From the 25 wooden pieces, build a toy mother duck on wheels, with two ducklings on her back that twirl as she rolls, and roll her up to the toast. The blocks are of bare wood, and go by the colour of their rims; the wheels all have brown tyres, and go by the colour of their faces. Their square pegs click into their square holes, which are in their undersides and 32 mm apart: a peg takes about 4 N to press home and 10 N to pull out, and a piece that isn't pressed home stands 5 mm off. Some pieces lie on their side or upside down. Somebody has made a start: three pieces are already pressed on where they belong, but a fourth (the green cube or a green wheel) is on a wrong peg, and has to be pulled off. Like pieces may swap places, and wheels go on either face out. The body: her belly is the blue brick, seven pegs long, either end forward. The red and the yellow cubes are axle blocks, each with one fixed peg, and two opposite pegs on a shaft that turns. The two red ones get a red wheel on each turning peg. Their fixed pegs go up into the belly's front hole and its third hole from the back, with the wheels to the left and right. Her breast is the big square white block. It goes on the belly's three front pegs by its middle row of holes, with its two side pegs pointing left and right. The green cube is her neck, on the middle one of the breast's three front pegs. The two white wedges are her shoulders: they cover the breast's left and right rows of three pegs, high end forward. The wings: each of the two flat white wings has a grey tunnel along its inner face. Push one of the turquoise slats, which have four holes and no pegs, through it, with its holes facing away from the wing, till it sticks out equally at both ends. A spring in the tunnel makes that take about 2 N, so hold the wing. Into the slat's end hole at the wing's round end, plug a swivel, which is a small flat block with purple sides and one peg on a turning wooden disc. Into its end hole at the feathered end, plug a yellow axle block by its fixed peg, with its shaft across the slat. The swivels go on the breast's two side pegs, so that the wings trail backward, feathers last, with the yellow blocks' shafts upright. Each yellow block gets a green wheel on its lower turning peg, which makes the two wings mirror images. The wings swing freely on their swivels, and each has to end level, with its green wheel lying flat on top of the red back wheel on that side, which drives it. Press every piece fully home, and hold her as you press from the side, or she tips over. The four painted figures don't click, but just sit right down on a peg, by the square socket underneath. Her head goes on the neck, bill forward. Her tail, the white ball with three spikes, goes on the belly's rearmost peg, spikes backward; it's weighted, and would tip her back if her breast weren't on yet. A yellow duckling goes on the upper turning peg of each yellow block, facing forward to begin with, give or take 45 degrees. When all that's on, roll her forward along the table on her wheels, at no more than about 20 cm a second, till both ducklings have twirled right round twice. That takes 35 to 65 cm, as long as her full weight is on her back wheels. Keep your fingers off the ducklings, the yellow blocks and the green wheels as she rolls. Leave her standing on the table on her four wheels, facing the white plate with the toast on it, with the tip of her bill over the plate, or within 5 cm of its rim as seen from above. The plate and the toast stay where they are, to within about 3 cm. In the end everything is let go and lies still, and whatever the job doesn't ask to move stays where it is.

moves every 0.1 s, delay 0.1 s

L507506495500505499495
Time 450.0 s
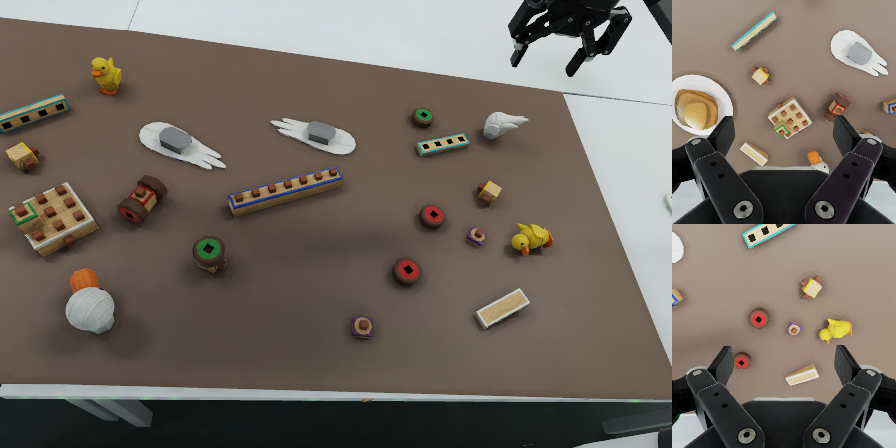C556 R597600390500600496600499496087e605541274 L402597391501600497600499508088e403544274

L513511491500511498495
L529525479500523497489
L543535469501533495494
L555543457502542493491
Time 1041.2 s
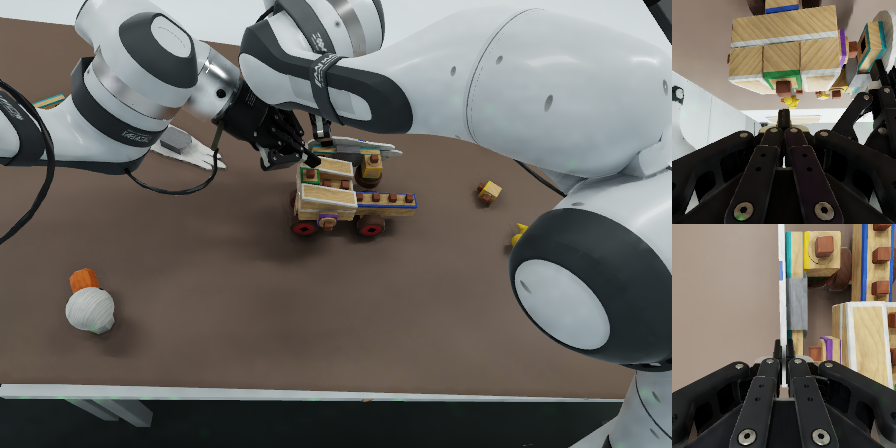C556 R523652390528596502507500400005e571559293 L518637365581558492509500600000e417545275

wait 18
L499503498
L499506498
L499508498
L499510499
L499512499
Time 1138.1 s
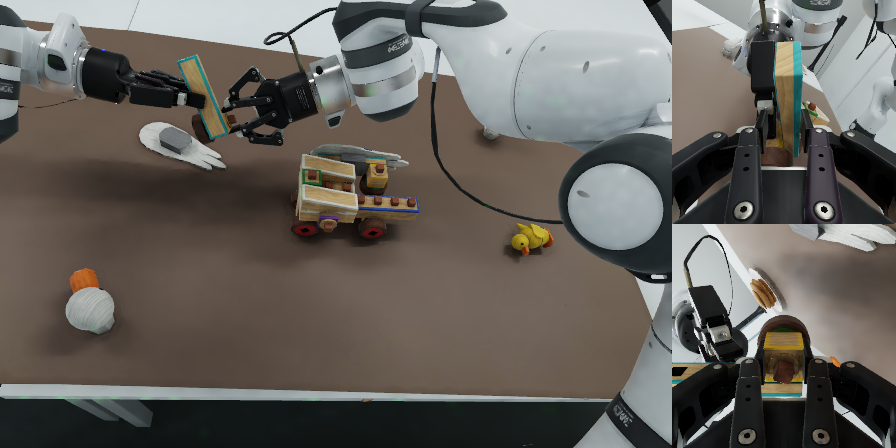C556 R474643386410535475543577452032e588566311 L472632387599513495502451413033e397554293

R498500502
R498500501
R498500501
R498500501
R498500501
R498500501
R498500502
R499500502
R499500502
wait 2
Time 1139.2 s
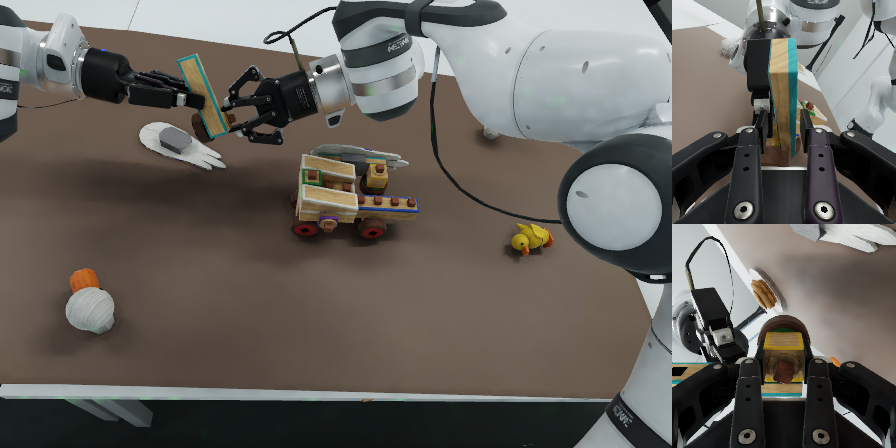C556 R473642386410535476543577452032e588566311 L472631387599512494501451413033e397554293

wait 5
L496499501
L492499501
L483495502500500500506
L475492503501500501506
L469498507507503509528
L466506511513505517522
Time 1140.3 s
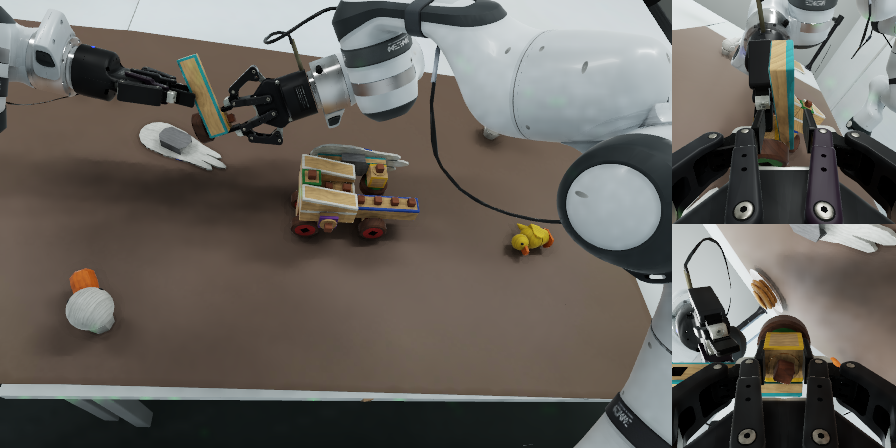C556 R473643386410535476543577452032e588566311 L466631387599514493501452412038e396554293

L469524518522511529524
L472540525530515539512
L476552531535521545500
L480557534536526547500
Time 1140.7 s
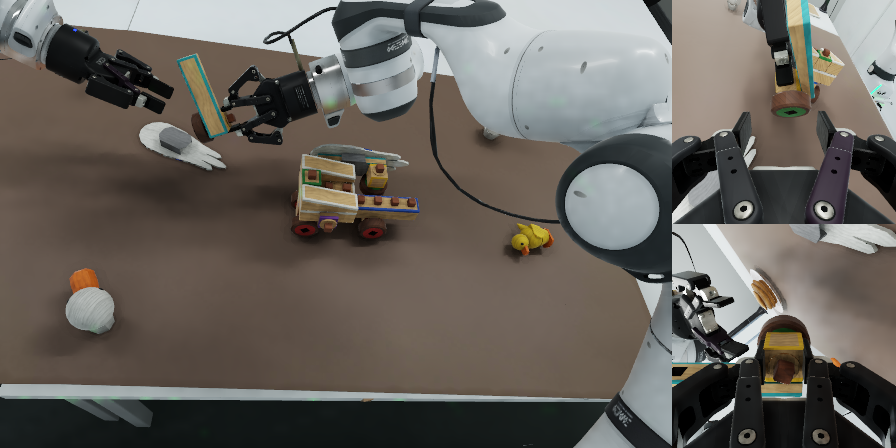C556 R473643386409535476542577452032e588566311 L454642391585551487501473404063e397554294

L481559535533531546500
L481561536530535545500
L483555534523533538500
L486548531517529531500
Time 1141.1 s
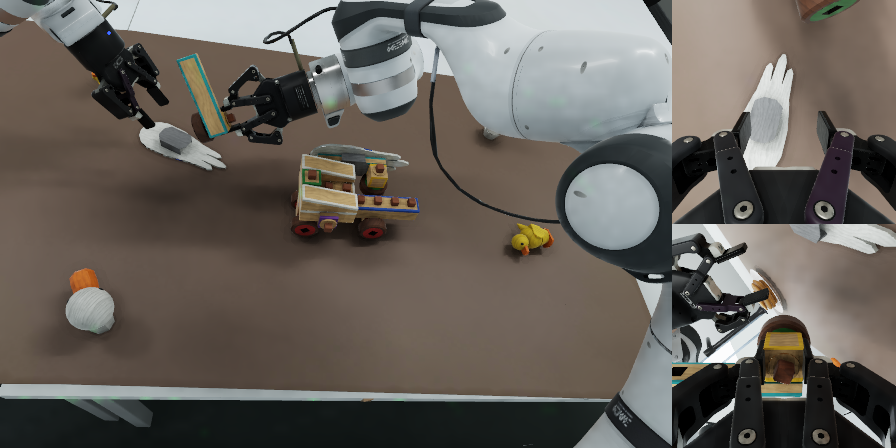C556 R473643386409535476542577452032e588566311 L447659399543589486476496403063e403556297

L492534523511520520500
L496524517507513511500
L500518511505508505500
L502516507504505502500
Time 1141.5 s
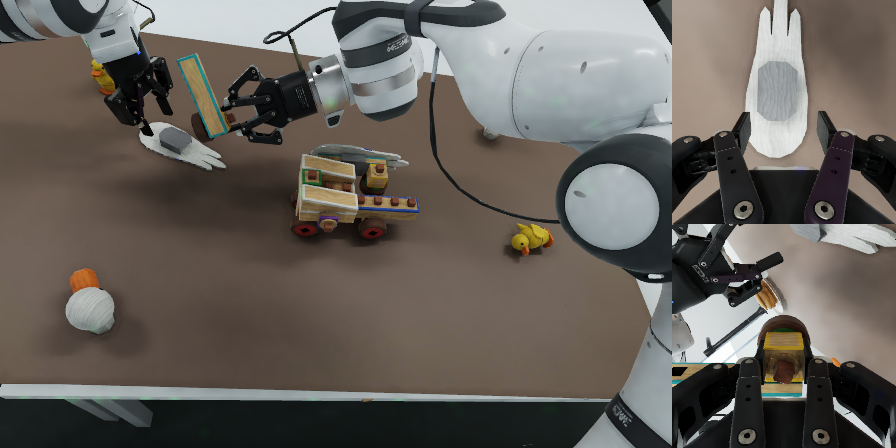C556 R473643386409535476542577452032e588566311 L445669403525596487462497408063e407560302

L504515505503504501500
L505514503503503501500
L505510503503503501500
L504507502503503501500
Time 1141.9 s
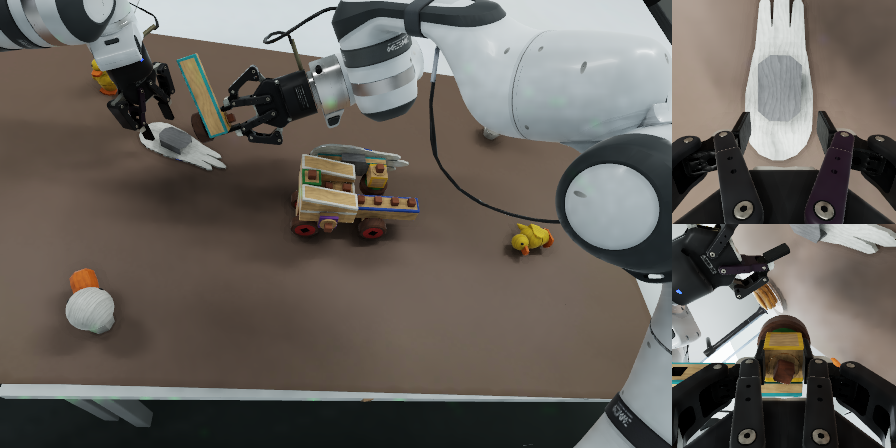C556 R473643386409535476542577452032e588566311 L445672404525596487461498408063e407561304

L504504502503503501500
L503503502503503500500
L503502502503503500500
L503502502503503500500
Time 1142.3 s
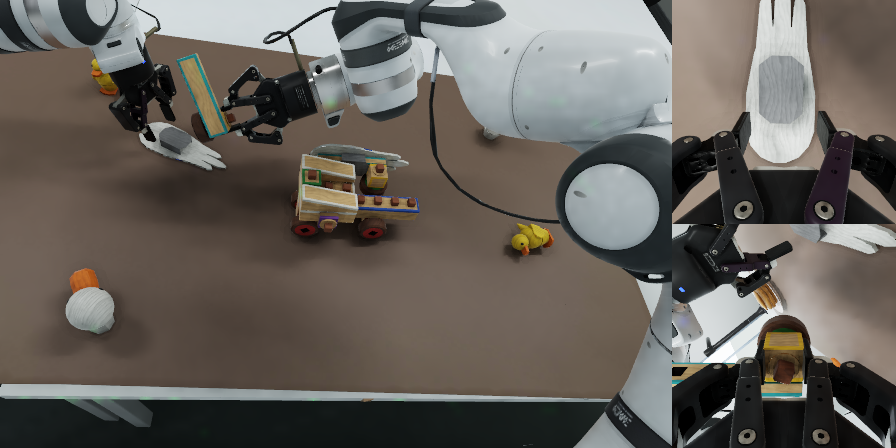C556 R473643386409535476542577452032e588566311 L445673404524596488460498408063e408562304

L503502500
L503502499
L502501498
hold
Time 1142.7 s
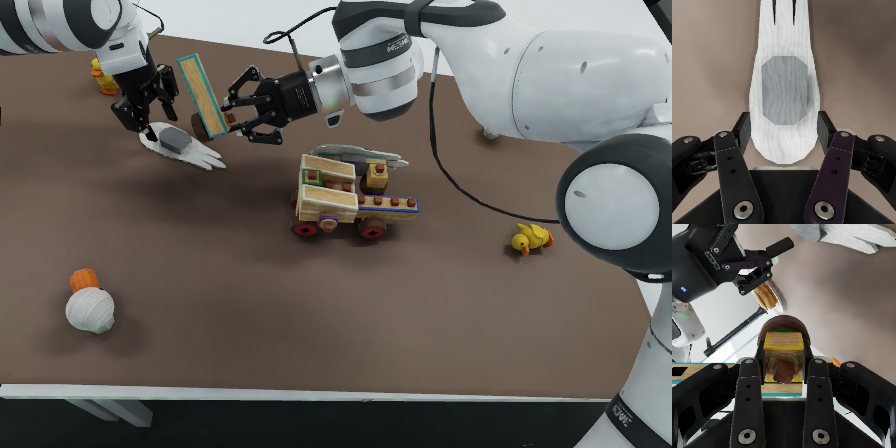C556 R473643386409535476542577452032e588566311 L446674405523597489458500409063e409562304

L500499499
L500498499
L501498499
L501497499
